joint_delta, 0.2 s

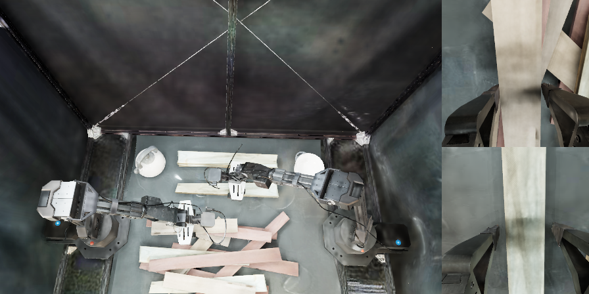R joints -24 25 7 7 45 -28, 176 -18 33, 0 25 -97, 100 0 0, 62. L joints 2 2 39 3 36 -2, 18 122 55, 2 -25 -97, -100 -5 -1, 50. Camera -190 11 1251, 41 1 -91, 3 -100 0

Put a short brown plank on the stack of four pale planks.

R500489493499518503501 L500500500500500499487
